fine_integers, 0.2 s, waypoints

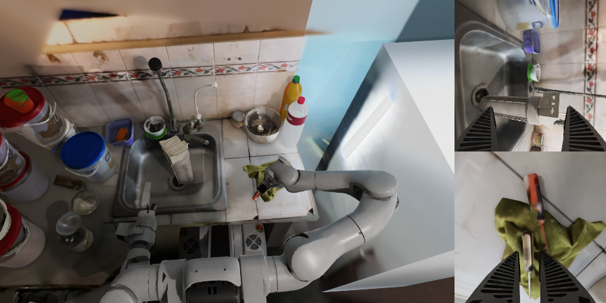R 454 -271 33, 31 -11 -95, 75 63 17, 34. L 367 267 166, 94 1 -35, 35 -3 94, 118. Camera -94 -47 1230, 52 -1 -85, -6 -100 -2
45448,-27054,3297,12203,25324,507,3431,36680,26666,16593,14841,14581,10493,11841

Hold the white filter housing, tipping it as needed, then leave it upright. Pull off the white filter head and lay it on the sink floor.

45474,-27091,3237,12269,25303,526,3552,36680,26666,16593,14841,14581,10493,11840
